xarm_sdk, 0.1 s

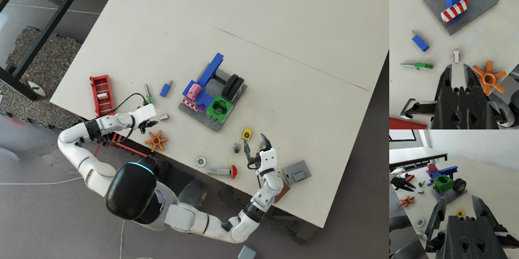R 333 -253 222, 74 65 -20, 66 -75 0, 57. L 295 122 44, 51 -48 -71, -69 -73 -1, 26. Camera 27 -169 1398, 21 9 -97, 41 -91 0
right.set_servo_cartesian([333.5, -252.8, 222.1, -178.8, -78.6, 40.2])
right.set_gripper_position(572)
left.set_servo_cartesian([294.8, 122.1, 43.8, -179.5, -44.6, -43.8])
left.set_gripper_position(263)

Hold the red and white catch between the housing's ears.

right.set_servo_cartesian([333.5, -252.8, 222.1, -178.5, -78.6, 40.0])
right.set_gripper_position(576)
left.set_servo_cartesian([295.3, 123.5, 43.8, -179.6, -44.7, -43.3])
left.set_gripper_position(256)
